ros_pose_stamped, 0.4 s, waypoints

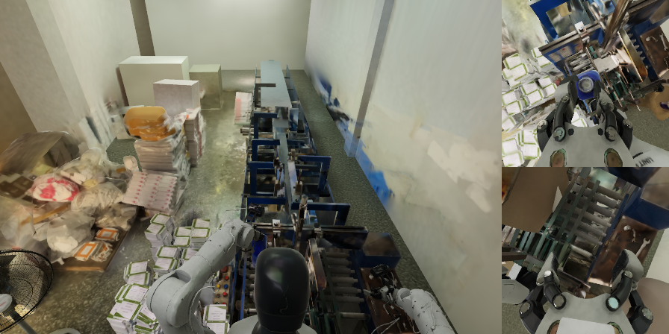R 350 -484 493, 69 31 -65, 40 -92 0, 104. L 445 52 731, 65 -31 -69, -44 -90 -1, 27. Camera -373 61 1634, 83 2 -55, 3 -100 0
right_pose: {position: {x: 0.3499, y: -0.4845, z: 0.4927}, orientation: {x: -0.890, y: -0.187, z: -0.408, w: 0.086}}
right_gripper: {position: 0.1039}
left_pose: {position: {x: 0.4453, y: 0.0516, z: 0.7314}, orientation: {x: 0.896, y: -0.209, z: 0.382, w: 0.086}}
left_gripper: {position: 0.0270}

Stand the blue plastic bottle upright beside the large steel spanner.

right_pose: {position: {x: 0.3822, y: -0.3648, z: 0.5719}, orientation: {x: -0.801, y: -0.255, z: -0.514, w: 0.171}}
right_gripper: {position: 0.1051}
left_pose: {position: {x: 0.4677, y: -0.0956, z: 0.7340}, orientation: {x: 0.831, y: -0.398, z: 0.351, w: 0.165}}
left_gripper: {position: 0.0000}
